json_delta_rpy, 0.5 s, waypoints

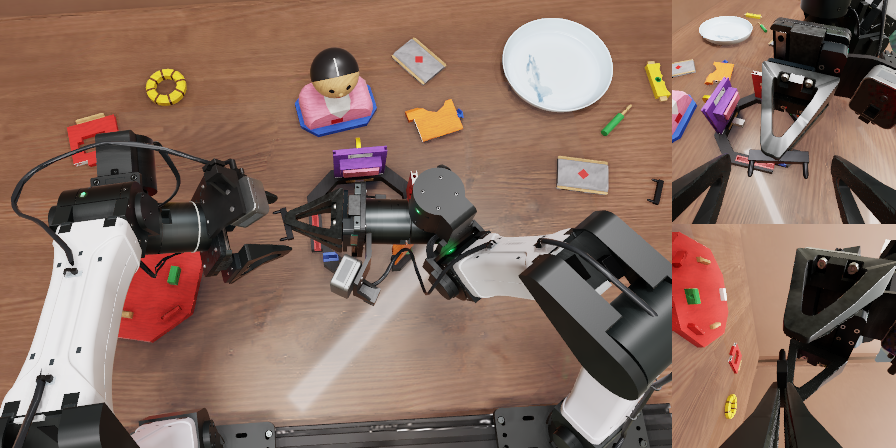R 273 103 177, 8 100 2, 4 -2 100, 5. L 263 127 189, 15 -85 -50, -98 -21 6, 69. Camera 30 52 850, 33 0 -94, -6 -100 -2

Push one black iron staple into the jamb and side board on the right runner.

{"right": {"position": {"x": 0.7, "y": -6.6, "z": 4.9}, "rotation": {"roll": -5.2, "pitch": -0.1, "yaw": -2.0}, "grip": 0.00}, "left": {"position": {"x": -1.6, "y": 23.6, "z": 16.6}, "rotation": {"roll": 0.0, "pitch": -1.6, "yaw": -1.1}, "grip": 0.75}}
